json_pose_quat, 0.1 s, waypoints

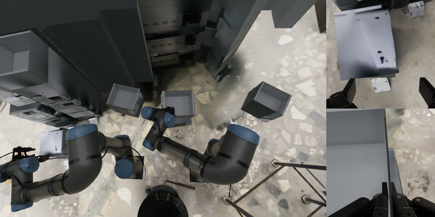R 363 -46 278, 16 -53 -84, -99 -6 -15, 4. L 60 794 365, 32 10 -94, 8 -99 -8, 87. Camera 76 -26 1376, 30 5 -95, 4 -100 -4
{"right": {"position": [0.363, -0.046, 0.278], "rotation": [0.137, 0.682, -0.673, 0.252], "gripper": 0.004}, "left": {"position": [0.060, 0.794, 0.365], "rotation": [0.047, -0.985, -0.034, -0.165], "gripper": 0.087}}

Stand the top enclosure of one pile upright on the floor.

{"right": {"position": [0.427, -0.029, 0.300], "rotation": [0.013, 0.585, -0.776, 0.234], "gripper": 0.000}, "left": {"position": [0.059, 0.793, 0.364], "rotation": [0.048, -0.985, -0.034, -0.165]}}
